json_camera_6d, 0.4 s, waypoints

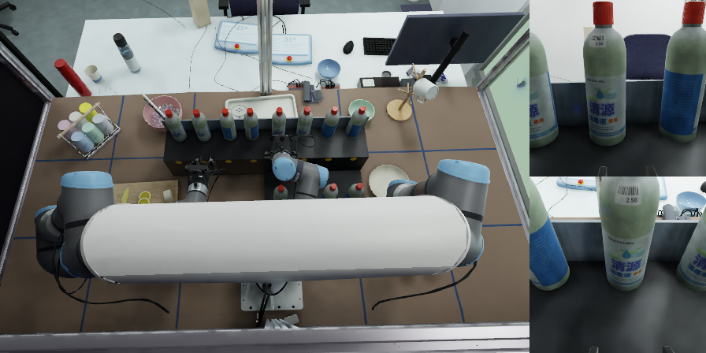R 64 -101 1389, -1 -25 97, 100 -2 0, 57. L -259 -82 1409, 3 -74 68, 100 3 -2, 37. Camera 1496, -1 -39 -92
{"right": {"position": [0.064, -0.101, 1.389], "rotation": [-0.018, -0.968, -0.252, 1.000, -0.019, 0.001], "gripper": 0.057}, "left": {"position": [-0.259, -0.082, 1.409], "rotation": [0.006, -0.676, -0.737, 0.999, 0.027, -0.017], "gripper": 0.037}}

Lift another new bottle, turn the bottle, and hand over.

{"right": {"position": [0.071, 0.027, 1.337], "rotation": [-0.019, -0.935, 0.354, 1.000, -0.020, 0.000], "gripper": 0.058}, "left": {"position": [-0.169, -0.023, 1.296], "rotation": [0.098, -0.661, -0.744, 0.953, 0.279, -0.122], "gripper": 0.037}}
